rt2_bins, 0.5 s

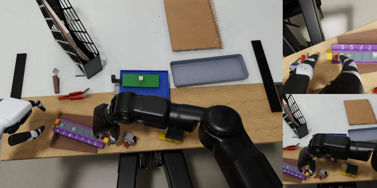R 350 167 59, -16 6 -99, 32 95 0, 41, tips 9 40 211, 14 95 203, -3 54 137, -25 64 135, -47 75 135. L 395 346 140, 15 -61 -78, 98 1 18, 43, tips 6 43 187, 16 137 185, 25 88 133, 47 95 126, 69 106 120. Camera 119 51 891, 42 0 -91, -1 -100 0

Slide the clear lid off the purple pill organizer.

0 128 128 128 128 128 130 156 128 128 128 128 128 128 128 128 128 128 128 128 128 128 128 136 122 109 195 135 110 147 128 128 128 128 128 128 128 128 128 128 128 128 128 128 128
